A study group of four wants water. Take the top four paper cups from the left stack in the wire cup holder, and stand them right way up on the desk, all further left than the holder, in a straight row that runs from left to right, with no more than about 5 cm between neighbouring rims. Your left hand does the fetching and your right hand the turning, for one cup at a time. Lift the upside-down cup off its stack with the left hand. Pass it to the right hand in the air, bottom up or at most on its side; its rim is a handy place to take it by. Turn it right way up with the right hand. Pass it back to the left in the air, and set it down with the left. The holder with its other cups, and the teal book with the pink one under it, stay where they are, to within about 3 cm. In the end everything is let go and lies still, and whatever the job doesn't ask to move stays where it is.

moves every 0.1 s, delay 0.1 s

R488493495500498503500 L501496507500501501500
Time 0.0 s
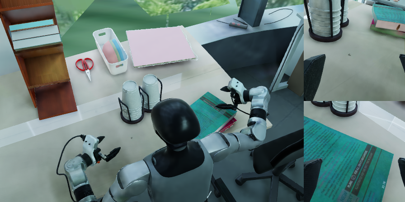C551 R572750455420549536537492593085e591730395 L464755405568518571574483434084e454748333

R475485490501495506500 L501492513501502501500
R476484492502496506500 L501494512
R473481492502495507500 L501493513500501501500
R471479491502495508500e506493492 L502491517500502501500
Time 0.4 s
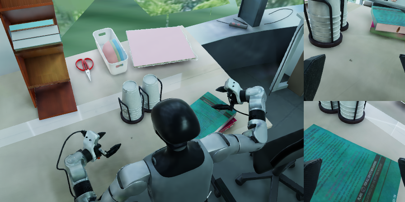C551 R565746452417546532532493594085e592730392 L464753409569517570572485432084e453748336

R464476487502494510500e506492491 L502487522501502502500
R472481490502495508500 L501492516
R470480490502495508500 L501493516499502501500
R470478490502495508500 L502490519500502502500
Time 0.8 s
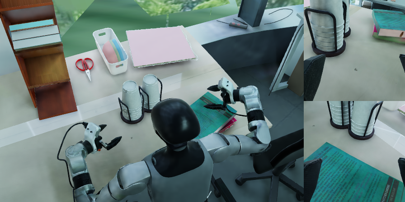C551 R555740448412538527527494596085e594728390 L465749415571517568570487430084e450747343

R465476486501494509500 L502487523500503502500
R475481490501496507500 L501493516
R474481490501495507500 L500493517499502502500
R471479490502495508500 L501491519500502502500
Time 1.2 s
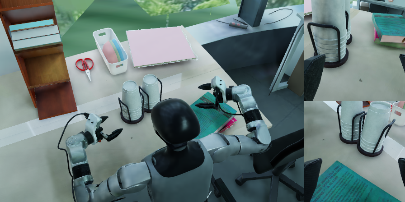C551 R546735445408532523522495597085e594728390 L466745421573517566568488428084e448745349

R465476486502494510500 L501487524501502503500
R475484489500496507500 L500492517
R475484489500495507500 L501492517500502502500
R472482489500495508500 L501490520
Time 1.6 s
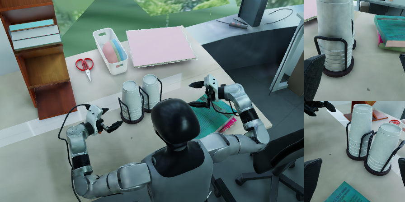C551 R536729442405524518517494598085e593729392 L466742428574518565567491427084e447743356

R465478485501493509500 L502487524501503502500
R475485488499495507500 L502492517
R475485489499495507500 L502492517501502502500
R472483489499495507500 L502489520502502503500
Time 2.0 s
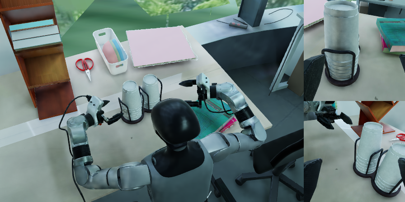C551 R526722438402516512511493599085e591730396 L467738435575519563566492425084e447739365

R468481487500494508500 L502486523502503503500
R475487489499495506500 L501490517501502502500
R480490491498496506500 L501493514
R482490492499497505500 L502492512501502502500
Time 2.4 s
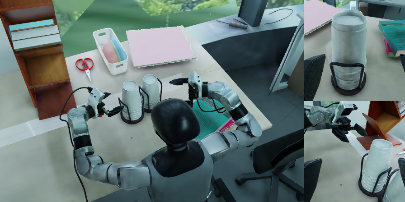C551 R516716434401509506505492600085e588730400 L468735442576520562564495423084e448736371

R484490493499497505500 L502490512501502502500
R486492494499498504500 L502492510
R489494496499498503500 L502494508501502501500
R491495496499498503500 L502493506
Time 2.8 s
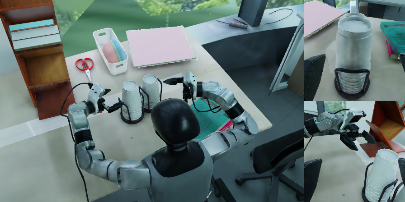C551 R511713432400505503503492600085e586730403 L468733445577520561563495423084e449734375

R492495497499498503500 L502493506
R492494497499498503500 L502492506
R492494497500498503500 L503492506502501502500
R493495497 L503492505502501502500
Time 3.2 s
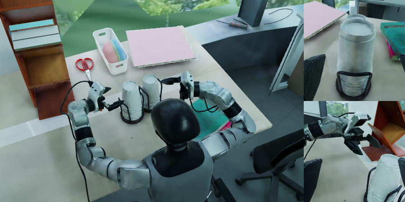C551 R508712431400503501501492600085e584731404 L468732447577520561563496422084e449732377

R496496498 L503493504
R498497499 L503494503
R499498499 L502494502
R499497499 L503494501
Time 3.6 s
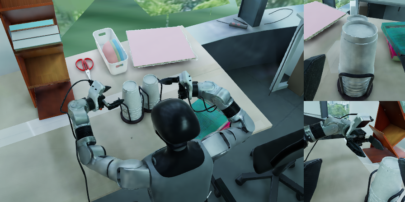C551 R508712431400502501501492600085e584731405 L468732447577520561563496422084e450732377

R499497499 L503494501
R499498500 L503493502
R499498500 L503493502
R499497500 L503494501
R500497500 L503494501
R500497500 L503494501
R500497500 L503494501
R500497500 L503494501
R500498500 L503494501
R500497500 L503495501
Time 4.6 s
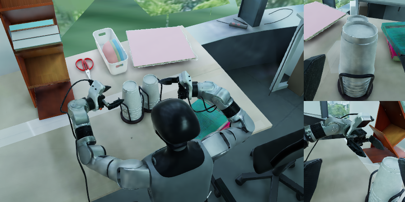C551 R507712431400502501500492600085e584731405 L468732447577520561563497422084e450732378

R500497500 L502496501
R500497500 L501498501
R500497500
R500497500
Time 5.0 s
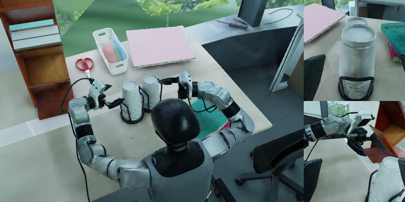C551 R507712431400502500500492600085e584731405 L469731448577520560562498422084e450731378

R500498500
hold
hold
hold
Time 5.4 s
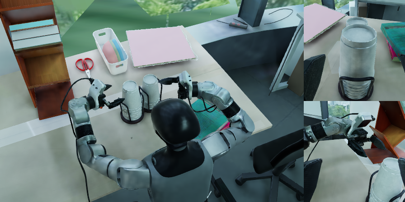C551 R507711431400501500500492600085e584731405 L468731448577520560562498422084e450731379

L510502508
L519505516
L516505513
L512506513
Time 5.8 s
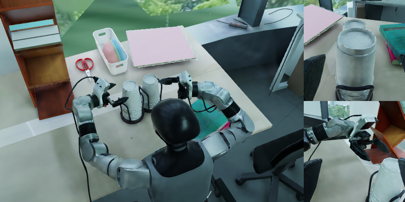C551 R507711431400501500500492600085e584731405 L474732451578520559560497420084e452732381

L512505513
L515505514
L512505512
L509504510
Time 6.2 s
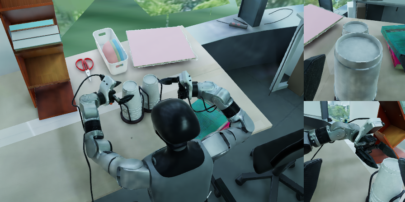C551 R507711431400501500500492600085e584731405 L479733455578520559561497421084e455732384

L507503508
L506503507
L506502506
L506502506
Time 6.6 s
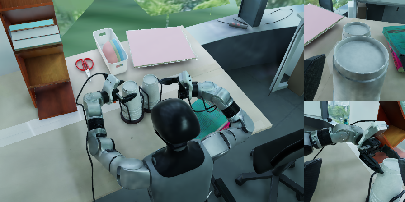C551 R507711431400501500500492600085e584731405 L481734457578520559561497421084e457731385

L506502506
L505502505
L502501503
hold
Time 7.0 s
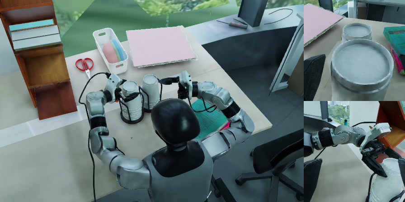C551 R507711431400501500500492600085e584731405 L483735459578520559561497421084e458731387

hold
hold
hold
L501499500500500500494
L501500500500500500494
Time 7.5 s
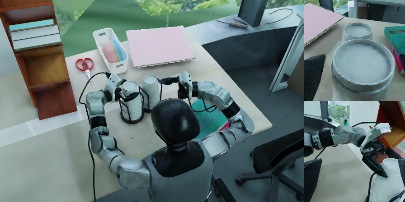C551 R507711431400501500500492600085e584731405 L483735459578521560561497421082e458731387

L501500500500500500488
L501499500500501500488
L501499500500501500488
L500500500500500500488
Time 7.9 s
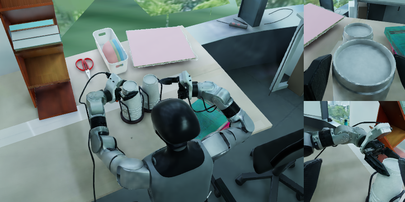C551 R507711431400501500500492600085e584731405 L483735459577521560562497421068e458731387

L500501500500500500488
L500501499500500500488
L500501499500500500488
L500501499500500500494
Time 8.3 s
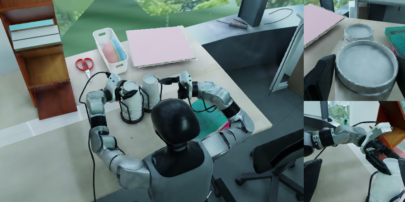C551 R507711431400501500500492600085e584731405 L483734459577520560562498421061e458731387

L500501499500500500494
L500492499499500500494
L500482499499500500504
L499469499
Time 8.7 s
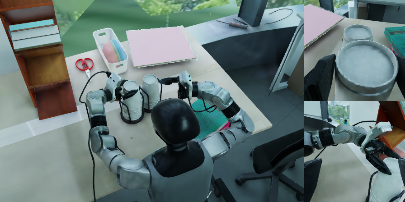C551 R507711431400501500500492600085e584731405 L483732459577522560562498421061e458729388

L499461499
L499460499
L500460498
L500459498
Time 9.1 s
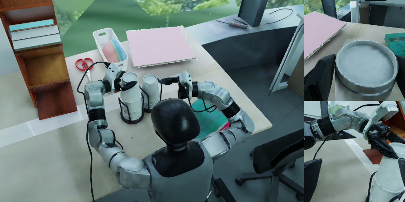C551 R507711431400501500500492600085e584731405 L483719460576523561562500422056e458721389

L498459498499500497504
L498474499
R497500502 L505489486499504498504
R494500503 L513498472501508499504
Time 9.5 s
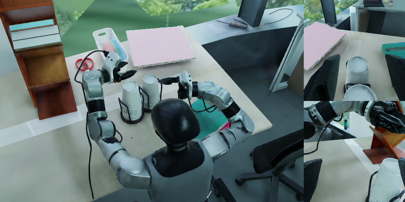C551 R507711431400501500500492600085e583731406 L483708459577522560562499422049e458715390

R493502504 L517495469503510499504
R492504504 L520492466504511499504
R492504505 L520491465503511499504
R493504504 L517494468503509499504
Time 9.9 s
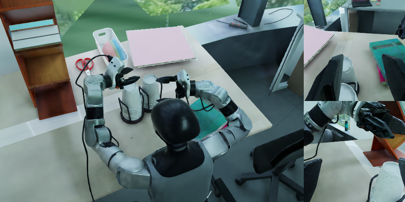C551 R505710431400499499499492600085e581731407 L489707448584520551551502414041e454720387

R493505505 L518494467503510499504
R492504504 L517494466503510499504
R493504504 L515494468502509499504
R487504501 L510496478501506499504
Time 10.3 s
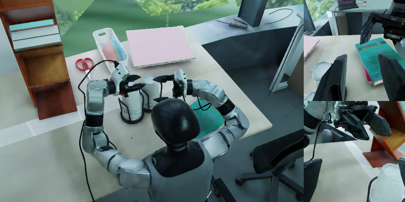C551 R502710433400500499500492600085e579731409 L494706438588519543542505410033e452723384

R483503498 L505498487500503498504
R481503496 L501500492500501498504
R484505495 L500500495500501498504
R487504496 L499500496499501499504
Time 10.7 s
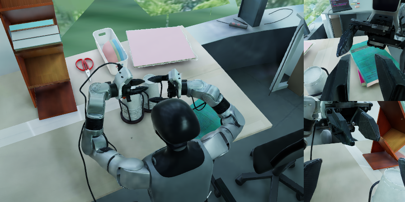C551 R497710432400499500500493600085e576732412 L497705433590518539538507408024e452724383

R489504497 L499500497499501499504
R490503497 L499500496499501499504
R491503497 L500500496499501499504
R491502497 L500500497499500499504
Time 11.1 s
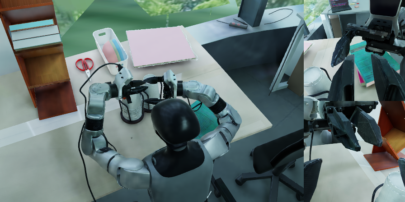C551 R493711431400500500500493600085e573732413 L497705433590519538538507408016e452725383

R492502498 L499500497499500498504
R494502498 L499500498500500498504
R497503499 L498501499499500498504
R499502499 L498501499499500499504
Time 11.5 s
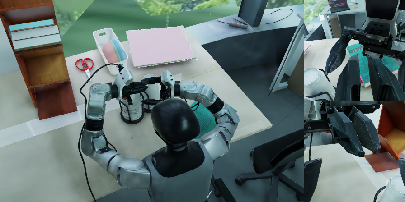C551 R491711431400500500500493600085e572732414 L498704432591518538537507407008e451725383

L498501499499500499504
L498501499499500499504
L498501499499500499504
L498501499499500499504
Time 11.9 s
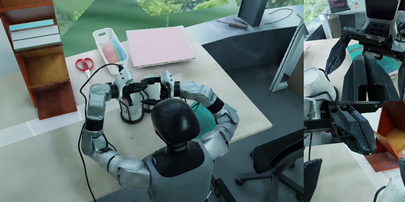C551 R491711431400500500500493600085e572732414 L498704432591519538537507407000e451725383

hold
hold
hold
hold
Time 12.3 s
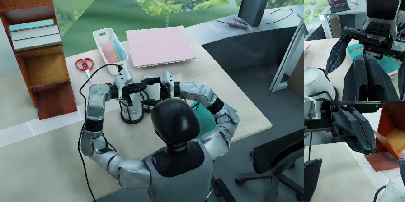C551 R491711431400501500500493600085e573732414 L497705432591518538537506407000e451725383

hold
R505500500 L499500500500500499540
R510500500 L498500500500500500540
R515500500 L483499497500499500540
R515498500 L469498495500499500540
R511497499 L471498496500498500540
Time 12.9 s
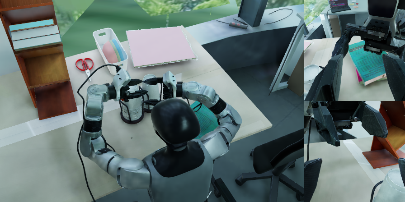C551 R495712431400502502502492600085e575732412 L492705431590518539538506408059e450725381

R510496499 L475505508499496499525
R511497499 L476513519499495499509
R511498499 L473517525498493500500
R511497498 L476521529498492501500
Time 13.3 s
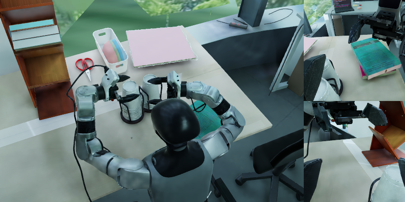C551 R498712432400502502502492600085e577732411 L485706433590516542541504409084e448724379

R511497498 L480522531497492501500
R511497499 L483521531498493502500e505494508
R511498499 L484525528498493502500e504496507
R512498499 L486529525498492502500
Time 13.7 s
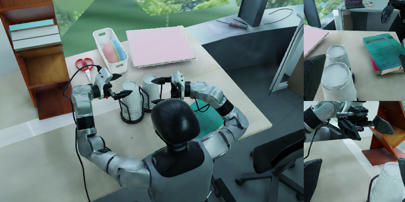C551 R502712431400502502501492600085e580731409 L477715444585519549550501414084e450724381

R511498499 L489527522499493500500
R508497499 L493520515499495501500
R506497498 L495520509499496502500
R506498499 L498519505499496502500
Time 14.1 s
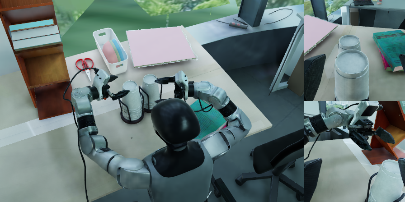C551 R504712431400502502501492600085e582731407 L474722450582518555556499417084e451725383

R506498499 L500519504499497502500
R505498499 L502514503500498502500
R505499499 L503510502
R504499500 L503509502500499502500
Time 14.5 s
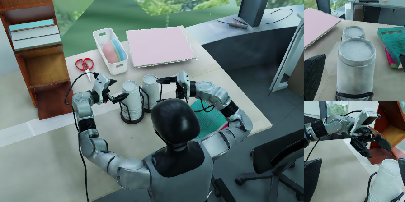C551 R506711431400502501501491600085e583731406 L473728451580519557559497419084e451728382

R504499500 L502508502501499502500
R504499500 L502508502501499502500
R504499500 L502508501501499501500
R504499500 L502506501
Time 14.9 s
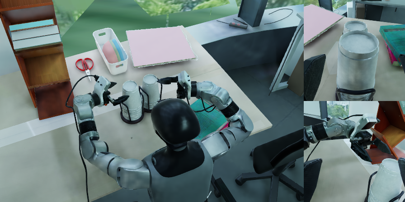C551 R507711431400501501501491600085e583731406 L473731451578520559561496420084e452730381

R503499500 L503502501
R502499500 L503499501
L502499501
L502499501
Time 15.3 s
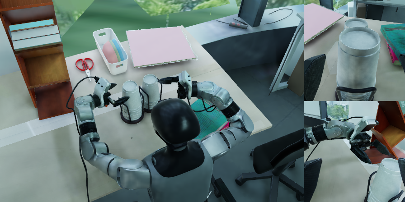C551 R507711431400501501501491600085e583731406 L473732451578520559561496421084e452731381

L502499501
L502499501
L502499501
L502499501
L502499501
